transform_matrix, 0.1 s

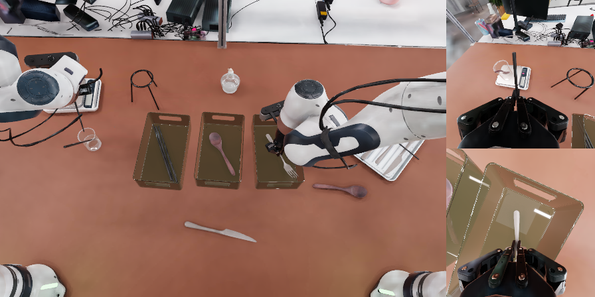R 452 -204 30, 0 2 -100, 42 -91 -2, 8. L 555 469 205, 56 29 -78, 29 -95 -15, 5. Camera -5 5 961, 45 -1 -89, 1 -100 2
right matrix: 0.907 0.420 -0.002 0.452 0.420 -0.907 0.021 -0.204 0.007 -0.020 -1.000 0.030; gripper: 0.008
left matrix: 0.777 0.292 0.558 0.555 0.146 -0.945 0.292 0.469 0.613 -0.145 -0.777 0.205; gripper: 0.005

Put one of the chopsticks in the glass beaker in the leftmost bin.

right matrix: 0.907 0.420 0.020 0.462 0.420 -0.908 0.012 -0.199 0.024 -0.003 -1.000 0.020; gripper: 0.000
left matrix: 0.776 0.292 0.560 0.555 0.146 -0.946 0.291 0.469 0.614 -0.144 -0.776 0.205; gripper: 0.000
